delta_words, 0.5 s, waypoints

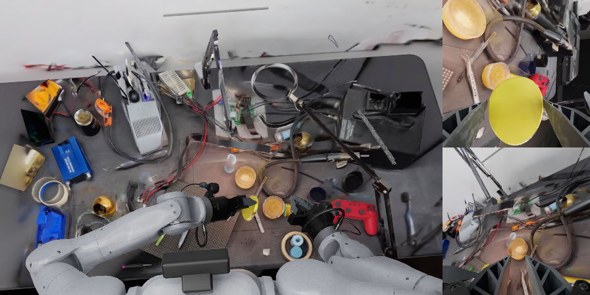R 200 1123 318, -38 50 78, 87 47 12, 15. L 72 1190 310, 77 60 22, 59 -80 8, 63. Camera 1335, 0 92 39, 100 0 0

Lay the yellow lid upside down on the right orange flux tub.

R right 53 up 4 near 16 tipaway 1 cw 3 tipright 16 open 1 L right 31 down 20 near 5 tipaway 9 cw 9 tipleft 13 close 41
